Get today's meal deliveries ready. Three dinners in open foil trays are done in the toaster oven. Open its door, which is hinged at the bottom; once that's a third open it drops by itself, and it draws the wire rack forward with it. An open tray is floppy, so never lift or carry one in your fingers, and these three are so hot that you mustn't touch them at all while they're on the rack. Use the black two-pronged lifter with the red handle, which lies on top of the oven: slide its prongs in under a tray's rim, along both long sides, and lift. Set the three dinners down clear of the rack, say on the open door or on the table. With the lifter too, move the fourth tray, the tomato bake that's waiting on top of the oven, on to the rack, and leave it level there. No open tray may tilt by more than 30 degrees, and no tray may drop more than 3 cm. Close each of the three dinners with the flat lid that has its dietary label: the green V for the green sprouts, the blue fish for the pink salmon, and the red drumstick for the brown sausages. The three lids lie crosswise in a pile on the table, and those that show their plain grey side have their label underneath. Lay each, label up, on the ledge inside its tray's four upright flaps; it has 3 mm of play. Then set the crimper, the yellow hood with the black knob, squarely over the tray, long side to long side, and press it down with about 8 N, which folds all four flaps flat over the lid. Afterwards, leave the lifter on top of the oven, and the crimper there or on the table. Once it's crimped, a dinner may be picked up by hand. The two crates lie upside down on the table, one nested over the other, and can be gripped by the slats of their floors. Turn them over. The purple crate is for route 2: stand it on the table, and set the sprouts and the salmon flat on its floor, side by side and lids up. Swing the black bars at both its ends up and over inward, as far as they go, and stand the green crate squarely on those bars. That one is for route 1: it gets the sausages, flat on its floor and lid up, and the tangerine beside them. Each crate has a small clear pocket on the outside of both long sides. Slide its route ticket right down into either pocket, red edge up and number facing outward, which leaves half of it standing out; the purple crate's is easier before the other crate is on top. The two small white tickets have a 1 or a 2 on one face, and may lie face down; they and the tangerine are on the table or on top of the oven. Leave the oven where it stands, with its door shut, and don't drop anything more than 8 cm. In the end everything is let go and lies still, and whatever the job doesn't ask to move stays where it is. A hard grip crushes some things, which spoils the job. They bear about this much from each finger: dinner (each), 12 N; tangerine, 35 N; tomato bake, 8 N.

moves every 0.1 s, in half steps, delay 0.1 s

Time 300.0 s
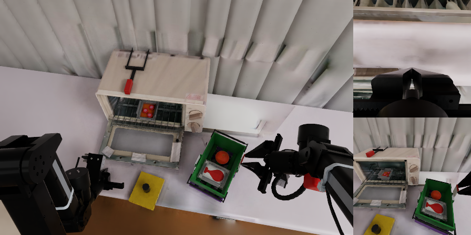C558 R549657316437571532547502588029 L441693321511567574401501514000

R504506502
R504504500
R504504500
R504504500
R504504500
R502504500
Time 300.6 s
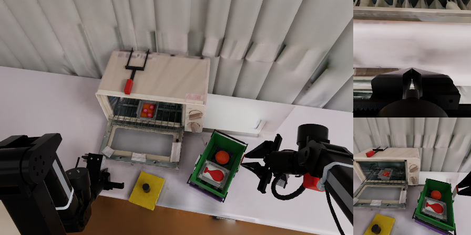C558 R550658316437571532547502588029 L441693321511567574401501514000

hold
hold
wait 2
R500508500
R500514500
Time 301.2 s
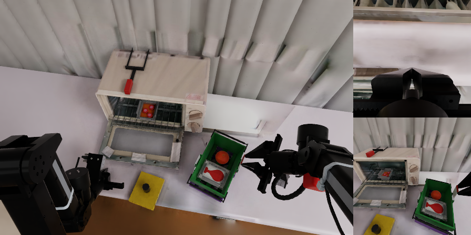C558 R550658316438571532548502588029 L441693321511567574401501514000

R500518500
R500516500
R500512502
R500512502
